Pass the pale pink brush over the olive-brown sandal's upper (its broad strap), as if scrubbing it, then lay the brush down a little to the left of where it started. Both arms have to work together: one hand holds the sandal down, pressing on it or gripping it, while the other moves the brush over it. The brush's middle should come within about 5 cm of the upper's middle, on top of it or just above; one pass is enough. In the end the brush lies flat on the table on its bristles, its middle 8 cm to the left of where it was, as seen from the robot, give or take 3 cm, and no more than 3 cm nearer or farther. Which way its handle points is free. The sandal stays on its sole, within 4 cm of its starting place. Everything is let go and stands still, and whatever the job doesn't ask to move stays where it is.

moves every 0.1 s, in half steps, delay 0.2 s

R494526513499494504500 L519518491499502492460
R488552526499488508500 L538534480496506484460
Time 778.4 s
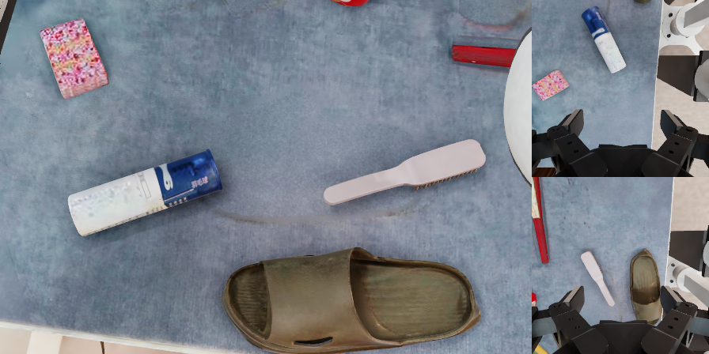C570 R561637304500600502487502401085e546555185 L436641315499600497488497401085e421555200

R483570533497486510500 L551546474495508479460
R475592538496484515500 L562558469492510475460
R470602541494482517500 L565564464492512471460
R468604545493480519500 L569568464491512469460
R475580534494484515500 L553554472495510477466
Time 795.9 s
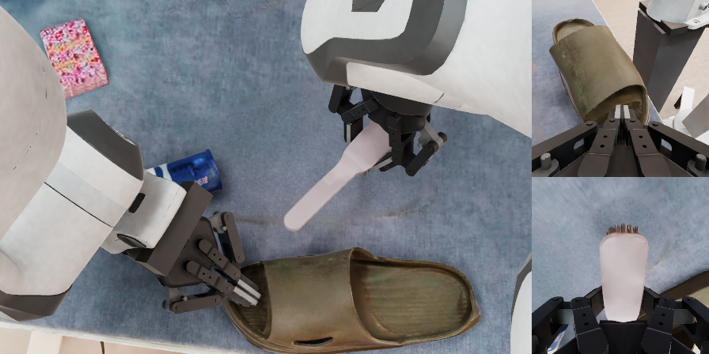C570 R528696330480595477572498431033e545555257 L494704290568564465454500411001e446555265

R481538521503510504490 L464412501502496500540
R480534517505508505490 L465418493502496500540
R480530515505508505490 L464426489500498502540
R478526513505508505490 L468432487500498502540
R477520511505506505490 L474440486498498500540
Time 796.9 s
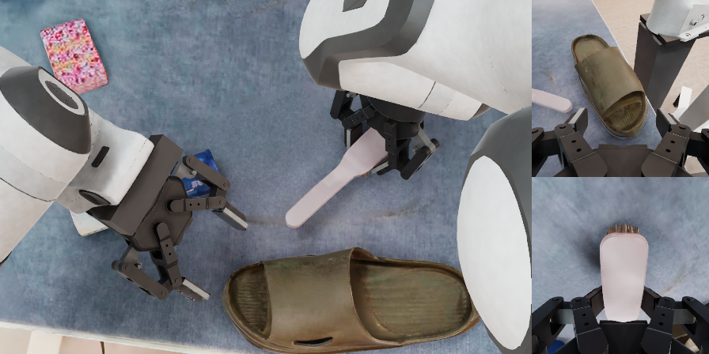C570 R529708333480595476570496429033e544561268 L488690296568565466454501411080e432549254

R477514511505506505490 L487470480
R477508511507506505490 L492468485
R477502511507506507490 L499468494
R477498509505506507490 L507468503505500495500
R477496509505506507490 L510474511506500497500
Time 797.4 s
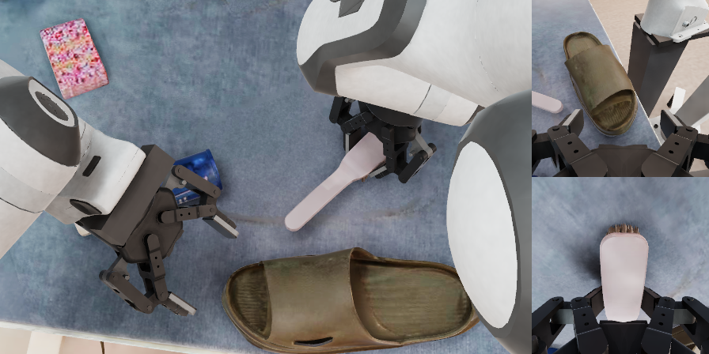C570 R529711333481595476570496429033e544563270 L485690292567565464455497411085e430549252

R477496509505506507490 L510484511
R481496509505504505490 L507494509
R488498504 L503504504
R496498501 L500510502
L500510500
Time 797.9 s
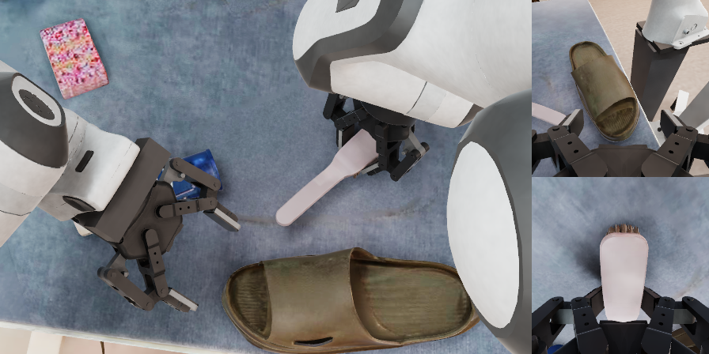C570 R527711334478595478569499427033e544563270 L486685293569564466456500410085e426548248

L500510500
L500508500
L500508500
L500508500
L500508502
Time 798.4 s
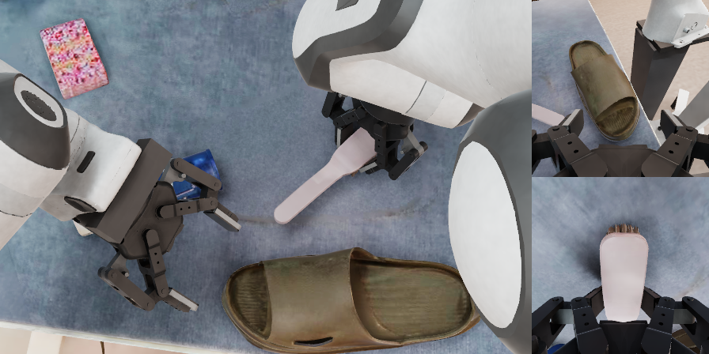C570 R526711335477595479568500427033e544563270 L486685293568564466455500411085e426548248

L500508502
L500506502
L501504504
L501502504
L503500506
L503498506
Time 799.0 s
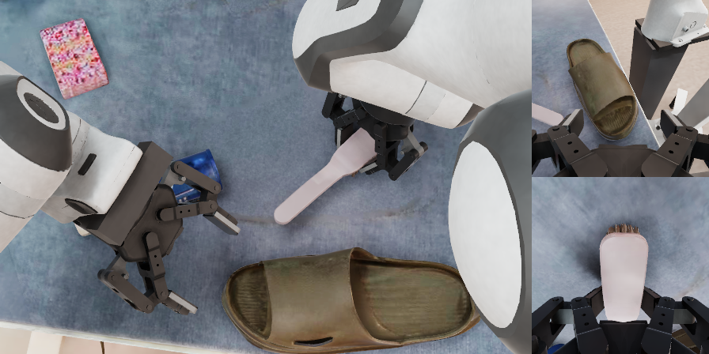C570 R526711334477595479568500427033e544563270 L486686292568565465455499411085e427548248

R500498500500500500529 L503498506
R500498500500500500529 L503498504
R500498500500500500529
R500498500500500500523
R500498500500500500511
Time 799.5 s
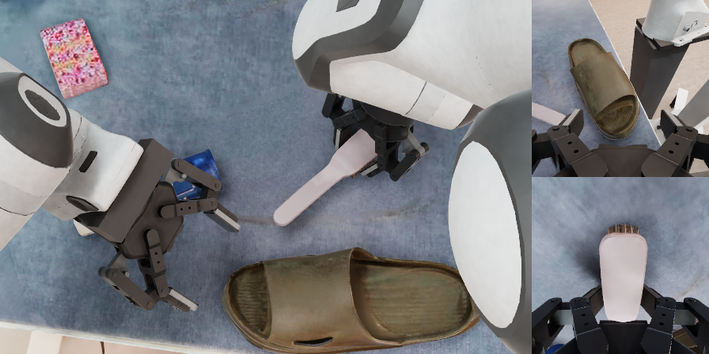C570 R526711334477595479568500427044e544563270 L486686293568565466455500411085e427548249

hold
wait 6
R500474498
R500450498
R499416496
R501392494
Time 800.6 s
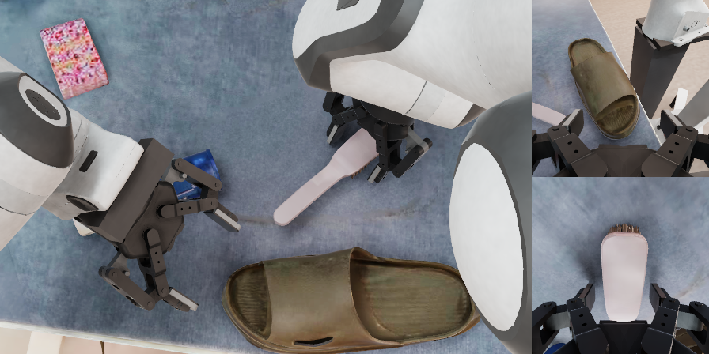C570 R526710335477595479568501427061e544562269 L486686293568565466455500411085e427548249

R507378491497500496524
R512374488497500494524
R516412487497500492523
R518452485497500492512
R520488485497500490500
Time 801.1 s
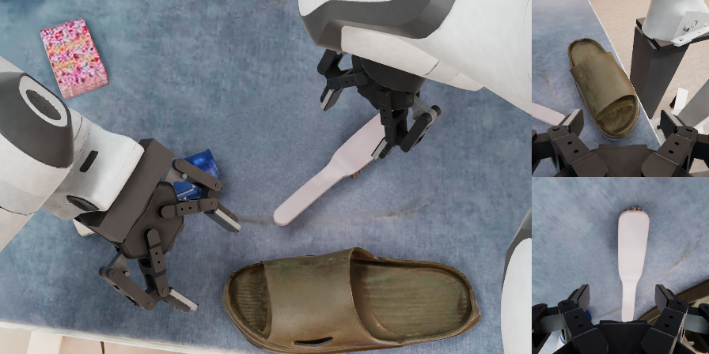C570 R524691336474594480569504427079e546556258 L486686293568565465455500411085e427548249

R520508487495500491500
R521514489495500491500
R519510495495500491500
R516508500495502493500
R508506501497500494500
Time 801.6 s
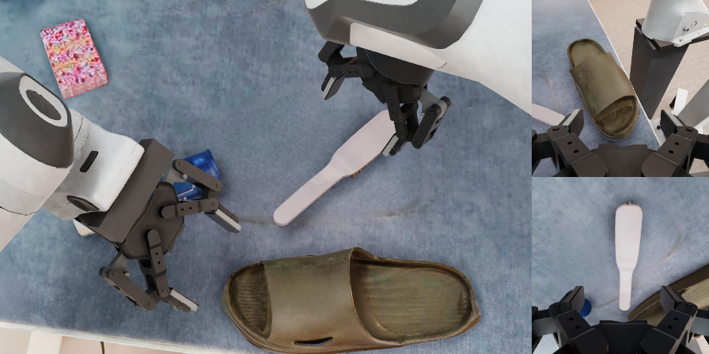C570 R525686334475595480569503427085e546553253 L486686293568565465455499411085e427548249

R503504504
R497504505
R495504505
R497502505
R499502506
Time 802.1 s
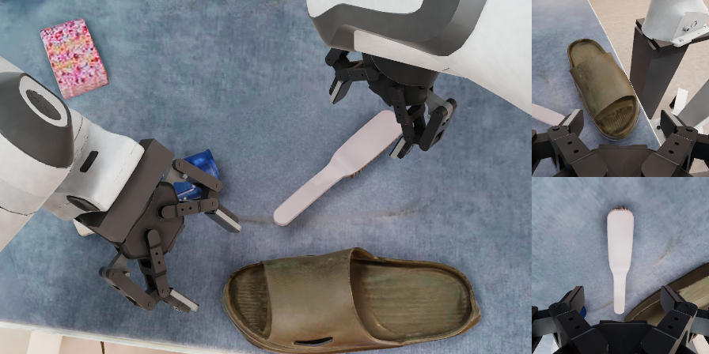C570 R527687333478595479568500427085e546553253 L486686293568565465455499411085e427548249

R501500506
R501498506
hold
hold
hold
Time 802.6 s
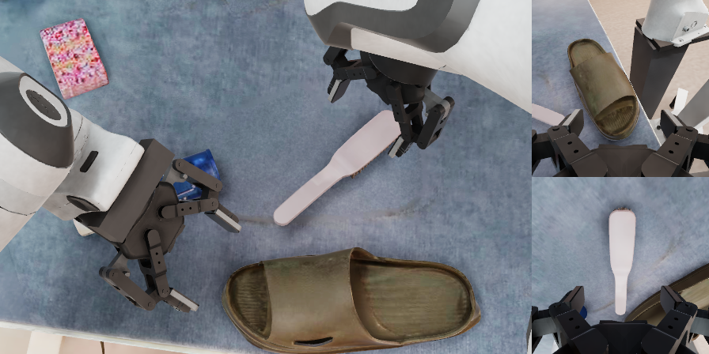C570 R526687334478595479569500427085e546553254 L486686293568565465455499411085e427548249

hold
hold
hold
hold
hold
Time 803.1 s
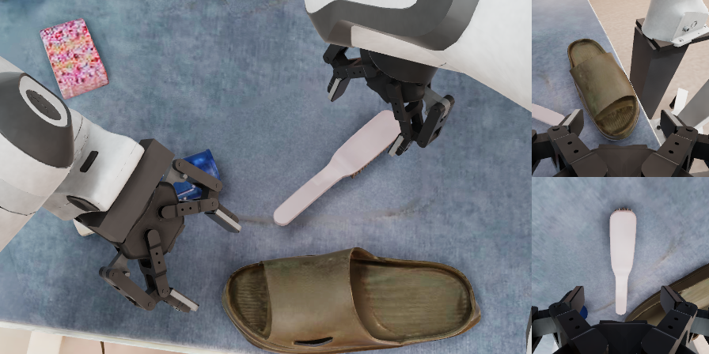C570 R526687334478595479569500427085e546553254 L486686293568565465455499411085e427548249

hold
hold
hold
hold
hold
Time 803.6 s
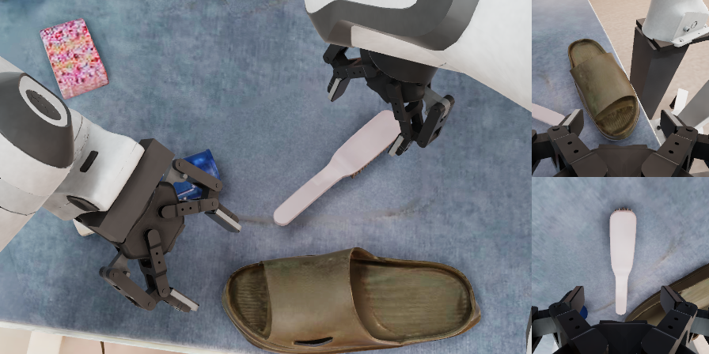C570 R526687334478595479569500427085e546553254 L486686293568565465455499411085e427548249

hold
hold
hold
hold
hold
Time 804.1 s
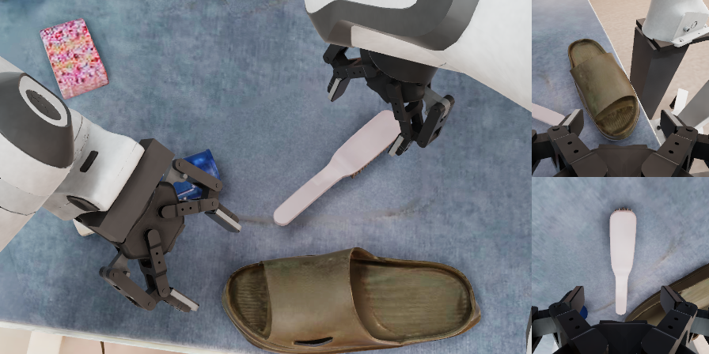C570 R526687334478595479569500427085e546553254 L486686293568565465455499411085e427548249

done
